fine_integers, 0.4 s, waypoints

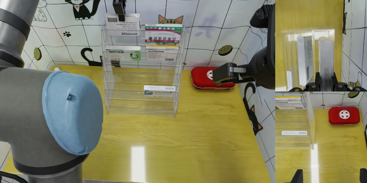R 371 -220 416, 49 2 -87, 1 -100 -2, 88. L 696 84 398, 5 0 -100, 100 -4 5, 19. Camera 77 -5 747, 62 4 -79, 4 -100 -2
37141,-21972,41619,-30196,-25,-7985,8759,69642,8406,39799,22348,21552,575,1861

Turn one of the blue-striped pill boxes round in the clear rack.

37141,-21972,41622,-30196,-24,-7986,8760,67395,8372,46511,25610,16825,1671,1713
